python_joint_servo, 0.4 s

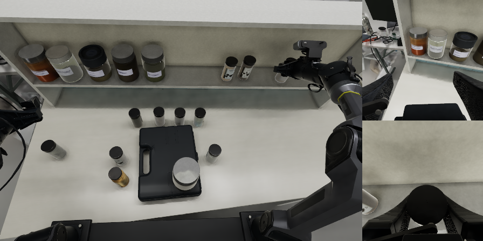R joints -28 108 -86 41 27 -51, 516 -458 230, 81 -3 -59, -3 -100 0, 42. L joints 15 52 -40 -4 17 4, 298 375 309, 88 22 -41, 25 -97 1, 97. Camera 14 -21 694, 51 -5 -86, -5 -100 3
right.servo_j([-0.487, 1.892, -1.500, 0.708, 0.472, -0.895])
right.gripper.move(0.042)
left.servo_j([0.269, 0.909, -0.701, -0.061, 0.304, 0.069])
left.gripper.move(0.097)

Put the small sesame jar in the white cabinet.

right.servo_j([-0.469, 1.958, -1.552, 0.714, 0.454, -0.882])
right.gripper.move(0.000)
left.gripper.move(0.096)
